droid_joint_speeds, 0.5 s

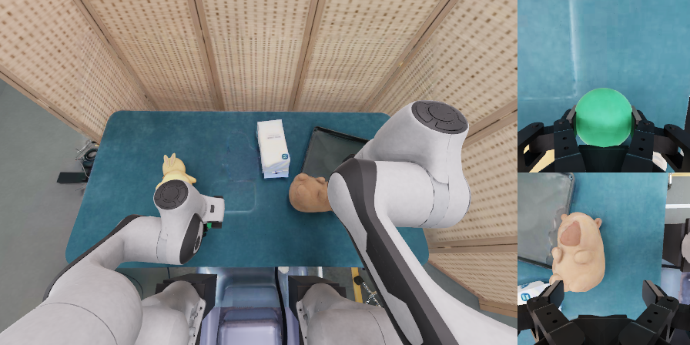R joints -1 -40 0 -154 0 112 45, 326 -254 300, -3 0 -100, -100 2 3, 85. L joints 0 -25 -24 -176 -21 151 40, 273 165 105, 0 0 -100, -100 -2 0, 49. Camera 156 -14 857, 37 -1 -93, 2 -100 1

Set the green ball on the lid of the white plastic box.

[0.00, 0.00, 0.00, 0.00, 0.00, 0.00, 0.00, 0.00, 1.15, -0.75, -1.33, 0.02, -1.30, -0.68, 1.07, 0.90]
